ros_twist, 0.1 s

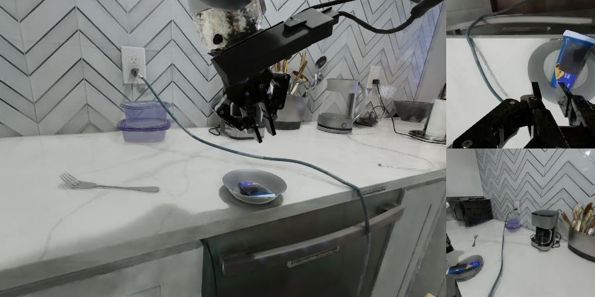R 368 35 146, 4 -50 -87, 23 85 -47, 24. Camera 50 328 251, 79 -52 -31, -53 -84 6

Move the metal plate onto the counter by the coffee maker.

twist: {linear: {x: 0.081, y: 0.139, z: -0.142}, angular: {x: -0.59, y: 0.40, z: -0.11}}
gripper: {position: 0.024}
